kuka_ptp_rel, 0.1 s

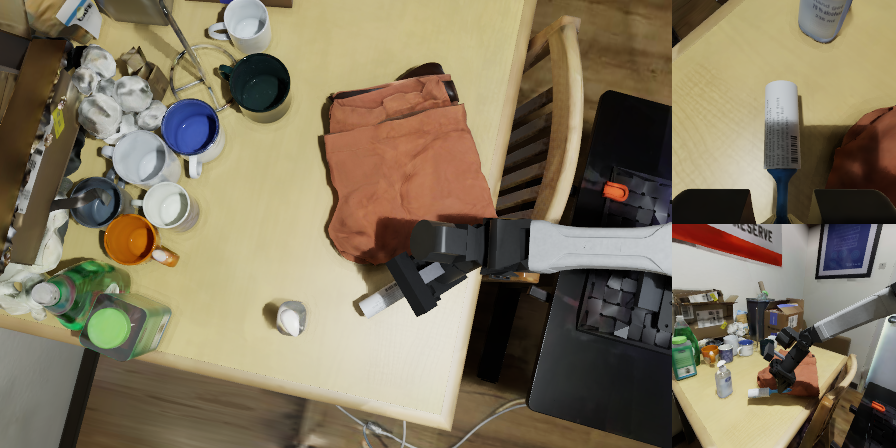R joints 10 116 81 -26 -19 -30, 439 111 63, 38 41 -83, 70 -71 -3, 8. Camera 577 186 1150, 3 -11 -99, -97 -25 0

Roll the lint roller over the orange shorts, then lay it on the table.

PTP_REL {A1 1.17, A2 0.41, A3 -0.92, A4 2.28, A5 0.26, A6 1.01}
GRIP(0.0)
